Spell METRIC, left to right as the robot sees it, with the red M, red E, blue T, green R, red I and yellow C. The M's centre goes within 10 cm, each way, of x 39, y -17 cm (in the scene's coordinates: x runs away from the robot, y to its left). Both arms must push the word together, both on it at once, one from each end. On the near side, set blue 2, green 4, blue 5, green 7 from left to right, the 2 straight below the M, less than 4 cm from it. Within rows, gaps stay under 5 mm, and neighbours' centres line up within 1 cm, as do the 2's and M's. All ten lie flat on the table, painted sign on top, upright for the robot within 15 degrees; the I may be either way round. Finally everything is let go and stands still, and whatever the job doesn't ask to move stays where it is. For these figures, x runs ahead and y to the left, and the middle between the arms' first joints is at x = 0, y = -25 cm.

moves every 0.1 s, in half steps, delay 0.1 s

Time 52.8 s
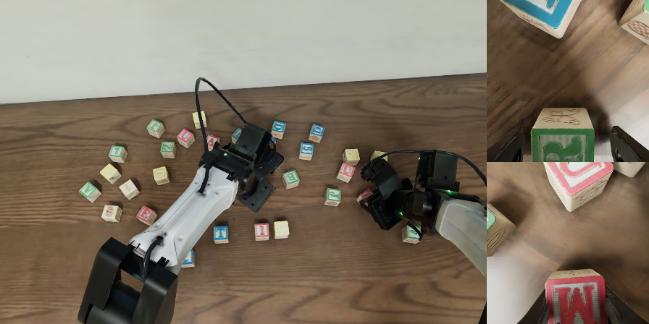C563 R566684322472587540583501556030 L502686330520595522576499435057

L502482502
L502482502
L504482500
L504482500
R500500500500502500520 L502482502502502498460
R500500500500502500520 L502482502502502498460
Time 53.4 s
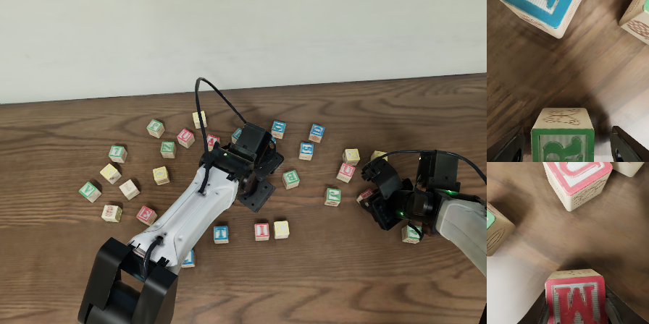C563 R566684322471587541583501556032 L502686330520595522576499435046

R500500500498502500515 L504480502502502498479
L504480502502502498487
L504480502502502498487
L504480502502502498487
